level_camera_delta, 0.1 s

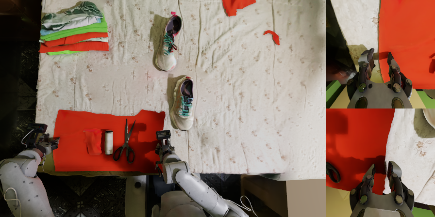R 112 901 -158, -12 95 30, 99 10 10, 35. L -437 901 -120, 1 95 31, 100 1 -7, 35. Camera 916, 13 99 4, 99 -13 0

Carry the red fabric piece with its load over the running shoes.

R499501500500500500499 L500500500500500500499
